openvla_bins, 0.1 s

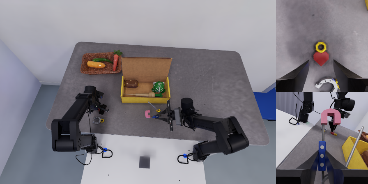R 108 143 906, -98 12 14, -9 -98 19, 14. L -248 108 1005, 8 29 95, 93 33 -18, 47. Camera 957, 2 -50 -86

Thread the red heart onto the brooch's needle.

128 128 128 128 128 128 0 128 128 130 128 128 128 142
